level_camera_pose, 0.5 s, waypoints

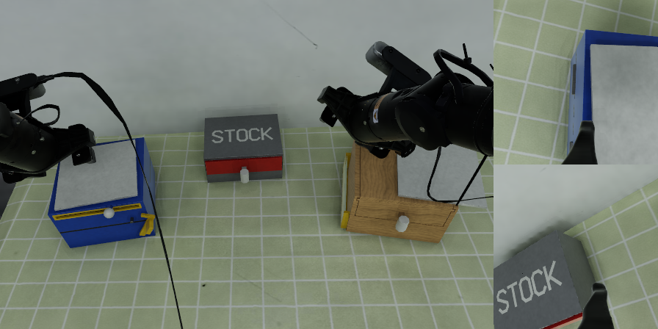R 134 435 467, -22 71 67, 82 50 -27, 59. L -283 438 411, 2 86 51, 97 -14 19, 69. Camera 581, -3 74 67, 100 4 0
R533609367478571567582550473059 L429609353502586551597486519069

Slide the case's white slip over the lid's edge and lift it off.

R509611366451549572548584476050 L429610354503585552597485520070
